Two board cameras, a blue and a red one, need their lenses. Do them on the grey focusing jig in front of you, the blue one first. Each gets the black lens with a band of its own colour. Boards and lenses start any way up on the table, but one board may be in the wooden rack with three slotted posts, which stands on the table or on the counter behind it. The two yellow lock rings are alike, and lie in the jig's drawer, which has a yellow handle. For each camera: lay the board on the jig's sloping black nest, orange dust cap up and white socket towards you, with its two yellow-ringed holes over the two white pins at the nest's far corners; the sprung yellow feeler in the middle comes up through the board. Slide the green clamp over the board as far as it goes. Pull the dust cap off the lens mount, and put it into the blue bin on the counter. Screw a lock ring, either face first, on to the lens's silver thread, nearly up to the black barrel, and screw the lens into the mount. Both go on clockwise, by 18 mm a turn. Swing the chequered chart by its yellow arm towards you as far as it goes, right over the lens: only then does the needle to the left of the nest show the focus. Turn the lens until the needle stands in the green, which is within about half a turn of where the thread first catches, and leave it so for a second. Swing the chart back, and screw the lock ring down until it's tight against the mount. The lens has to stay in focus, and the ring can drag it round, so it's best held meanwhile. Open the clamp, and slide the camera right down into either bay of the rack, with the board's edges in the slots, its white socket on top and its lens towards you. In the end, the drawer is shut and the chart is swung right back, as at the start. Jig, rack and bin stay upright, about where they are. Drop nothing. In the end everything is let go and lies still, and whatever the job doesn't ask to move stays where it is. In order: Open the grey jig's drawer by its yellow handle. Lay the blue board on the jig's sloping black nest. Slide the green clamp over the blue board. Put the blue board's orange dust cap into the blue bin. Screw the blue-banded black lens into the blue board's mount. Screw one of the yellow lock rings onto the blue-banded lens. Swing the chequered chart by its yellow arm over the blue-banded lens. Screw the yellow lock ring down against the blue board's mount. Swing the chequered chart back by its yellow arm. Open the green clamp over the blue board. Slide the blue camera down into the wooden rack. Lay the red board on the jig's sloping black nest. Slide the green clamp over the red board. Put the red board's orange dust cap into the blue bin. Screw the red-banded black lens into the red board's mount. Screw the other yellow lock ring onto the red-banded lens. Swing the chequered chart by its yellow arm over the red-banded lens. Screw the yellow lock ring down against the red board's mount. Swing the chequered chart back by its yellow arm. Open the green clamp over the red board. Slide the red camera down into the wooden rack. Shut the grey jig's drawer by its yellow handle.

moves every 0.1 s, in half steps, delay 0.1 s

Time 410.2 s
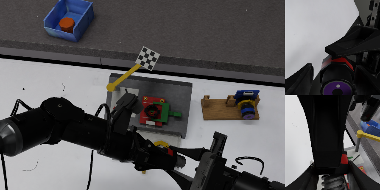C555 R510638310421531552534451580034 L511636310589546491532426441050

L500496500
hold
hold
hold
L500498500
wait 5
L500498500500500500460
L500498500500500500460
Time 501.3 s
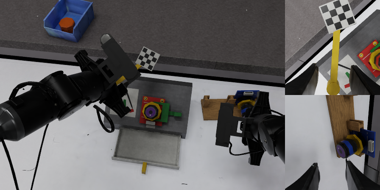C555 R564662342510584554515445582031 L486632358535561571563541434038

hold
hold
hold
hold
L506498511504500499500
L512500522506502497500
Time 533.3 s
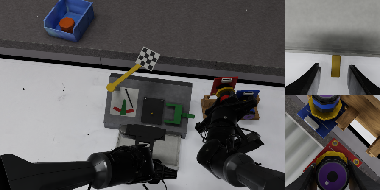C555 R555659364531534589429571498034 L499682323502593535599503487033

R503520504 L503496507504500497472
R502506502 L503494507504500497472
R502492502 L503494507504500497485
R504488501 L501494508
R504488501 L500494508
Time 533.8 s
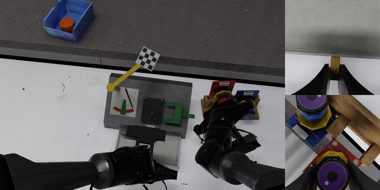C555 R555663365531536588429570496034 L499683323503593536599502487010

R504488501 L499496506
R504488501 L499496506
R502490502 L499496506
R502490502 L499496504
R500492500 L499496504
R500492500 L502490522
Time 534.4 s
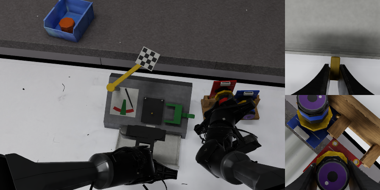C555 R555663365531536588428569497034 L499683324503593536599502487010

R500494500 L506486542500498498490
L510484563
L510482573
L510482575
L509482570
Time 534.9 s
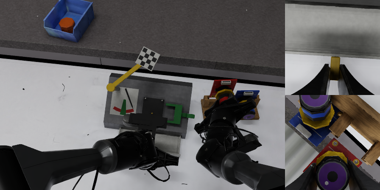C555 R555662365531535588428569498034 L501683333503593536599502487010

L506482552
L506482542
L505484536
L505484536
L504484530500498498490
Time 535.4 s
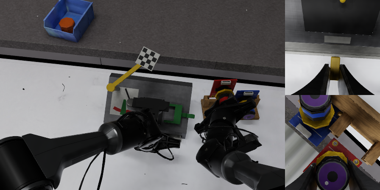C555 R555662365531535588428569498034 L503683343503593536599502487010

L504484522
L504486520
L505488526
L506490529503500495490
L506492533503500495490
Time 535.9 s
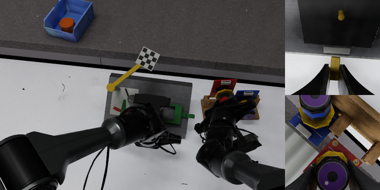C555 R555662365531535588428569498034 L503683345501594535599504488010

L506492533505500495490
L506492533505502493490
L506492533507502493490
L506492533507502493490
L506490533507502493490
L506492533507502493490
L506492533507502493490
L506490533507502493490
L506490533507502493490
L506492533507502493490
L506492533507502493490
L506490533507502493490
L506492533507502493490
L506492533507502493490
R496500499500502498490 L507494525507502493490
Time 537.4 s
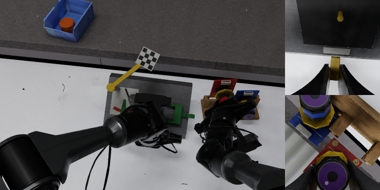C555 R555662365531535588428569498034 L503683345500594533599505488011

R489498498501502496490 L507498515509502492490
R491498498 L506498511507502493490
R494500499 L503498507507502493490
R494502499 L503498507505502493524
R496504499 L503498507505502493524
R496504499 L503498507503502495518
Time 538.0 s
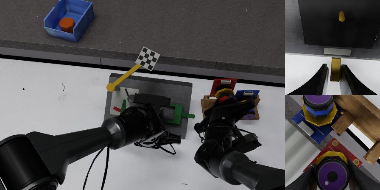C555 R555661365532534588429571499034 L502683346501593536599504488023

R496504499 L512496498501502494500
R496504501 L515494495501502494500
L517494493501502494500
L515494493
L511494494
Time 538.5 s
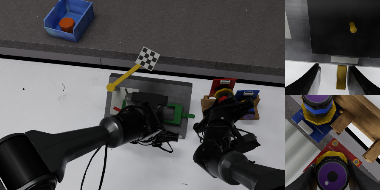C555 R555661365533534588429571499034 L501683347501593537599504488033

R500504500 L509494494
R500504500 L507494495
L506496497
L498488490498500500500
L492482481495500505500
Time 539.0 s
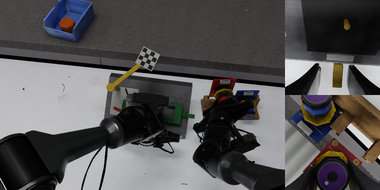C555 R555661365533534588429571499034 L502683347502593537599502488033

L487464474495500505500
L480454469495500507500
L475442466497500507500
L473440466497500507500
L475456474497500505500
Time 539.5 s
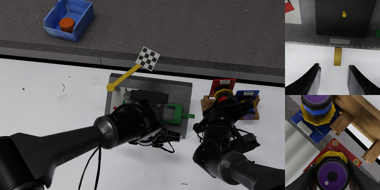C555 R555661365533534588429571499034 L502675343502593536599502488033

L477464478
L480472481
L483476483499502504500
L483480487
L486488488
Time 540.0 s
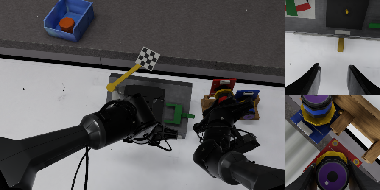C555 R555661365533534588429571499034 L499664339503593536599501488033

L488492492
L490492492499500504500
L491492494
L491490494
L491492496501502504500
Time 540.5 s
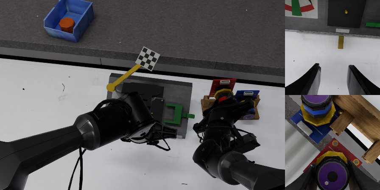C555 R555661365533534588429571499034 L498661338504593537599500488033

L491498496
L493502497
L494506499
L494508499
L494508501
L494508501
L494508501
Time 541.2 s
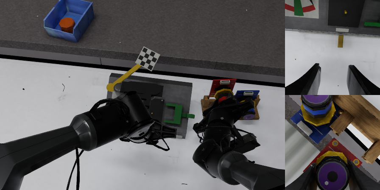C555 R555661365533534588429571499034 L498659337505593537599500488033

L494508501
L496506501
L496506501
L498506500
L498506500
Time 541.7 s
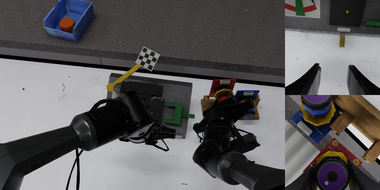C555 R555661365533534588429571499034 L498659337504593537599501487033

L500504500
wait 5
R500502500
hold
R500506500
R500510500
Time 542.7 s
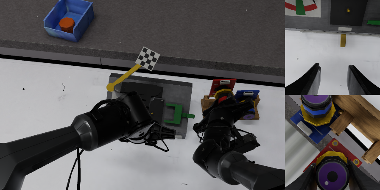C555 R555661365533534588429571499034 L497660337503593537599502487033

R500512502
R498512502
R498512502
R498512502
R498510500
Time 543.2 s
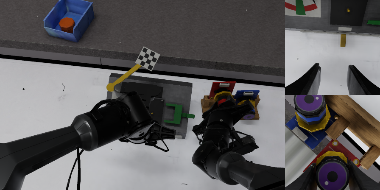C555 R555664365533535588429570499034 L497660337503593537599502487033

R498506500
hold
hold
hold
R500504502
R501506504504496499490
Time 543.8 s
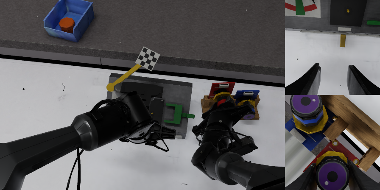C555 R555665365533534588429570499034 L497660337503593537599502487033

R501514504
R501522504
R500522500
R502524498
R502526498
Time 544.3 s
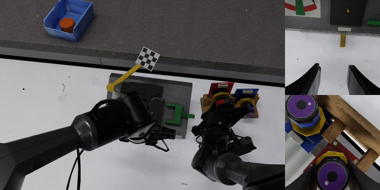C555 R554667366532531589429570501034 L497660337503593537599502487033

R501526496
R503528495494500501490
R503532495492500501490
R503532493492500501490
R503522495494500501490
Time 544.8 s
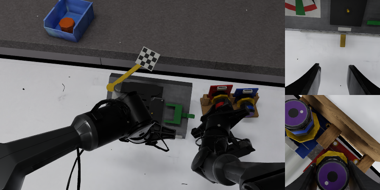C555 R554669366532531589429570501034 L497660337503593537599502487033

R503512495
R503510495
R503508495
R503508495
R503508495
R503508495
R504508497
R504506497
R501506496
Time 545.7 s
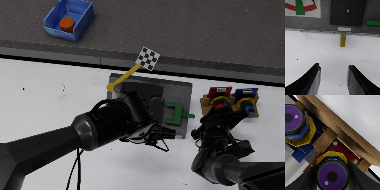C555 R554671366532533589429570499034 L497660337503593537599502487033

R502504498
R502502498
R502502498
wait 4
R500502500
R500504500
R500504500500500500514
R500504500500500500514
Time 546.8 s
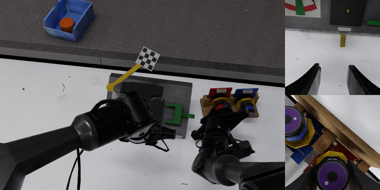C555 R555672365532534589429570499034 L497660337503593537599502487033

R500504500500500500512
hold
hold
hold
R495500483
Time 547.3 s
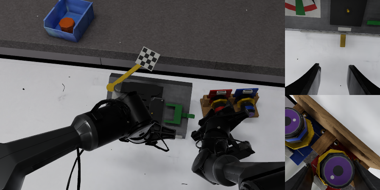C555 R555672365532534589429570499046 L497660337503593537599502487033

R489500463498502500500
R483492450
R475478446
R479474443500502502500
R483472444498502502500
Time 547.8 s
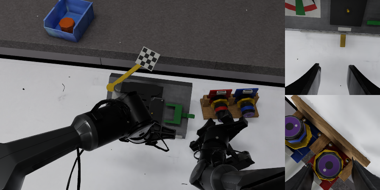C555 R552673357532536588430571497046 L497660337503593537599502487033

R501464443
R516456442496502501500
R525446440
R527440438
R525440440
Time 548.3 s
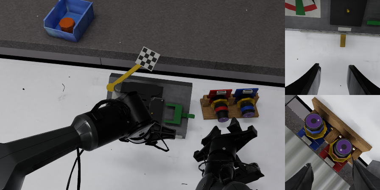C555 R554663346532536588429571497046 L497660337503593537599502487033

R524440445498500500500
R519446458500500500500
R513454469502500502500
R505478483
R500500492
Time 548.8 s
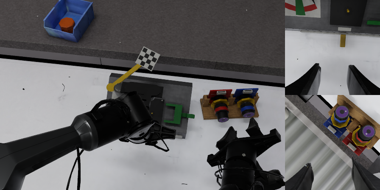C555 R558648337533532589429570501046 L497660337503593537599502487033

R497514496494498499500
R496518499494496499500
R496516499494496499500
R496516499494498499500
R494512501
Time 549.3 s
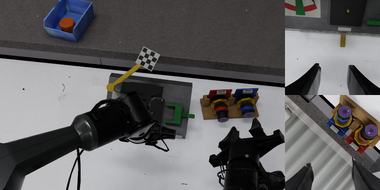C555 R559647336533532589428570501046 L497660337503593537599502487033

R496508501
R496508501
R496506501
R498506500
hold
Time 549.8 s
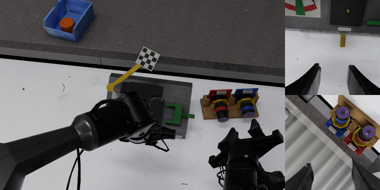C555 R558648336532533589429570500046 L497660337503593537599502487033

hold
hold
hold
hold
hold
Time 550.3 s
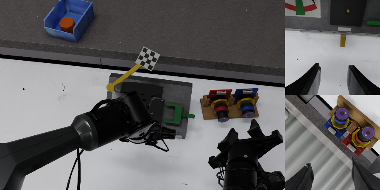C555 R558649336532534589429570499046 L497660337503593537599502487033

hold
hold
hold
hold
hold
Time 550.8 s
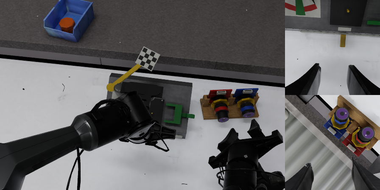C555 R558649336532534588429570499046 L497660337503593537599502487033

hold
hold
hold
hold
